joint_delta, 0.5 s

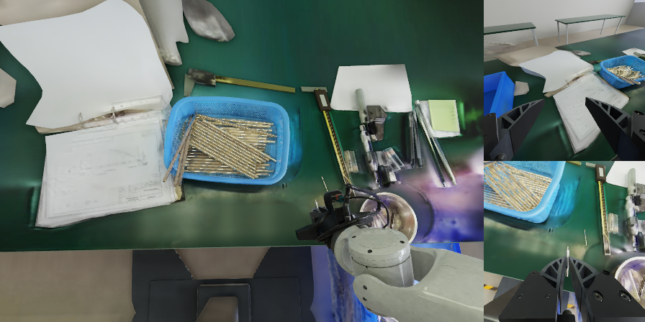R joints 19 -15 -68 -129 102 10 -38, 305 -252 87, 43 9 -90, 22 -97 1, 5. L joints 103 -72 -141 -114 15 36 -82, 365 412 229, 76 -31 -57, -39 -92 -4, 80. Camera 242 -78 769, 26 -1 -96, -2 -100 0

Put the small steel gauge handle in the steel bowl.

R536850601633189767814495
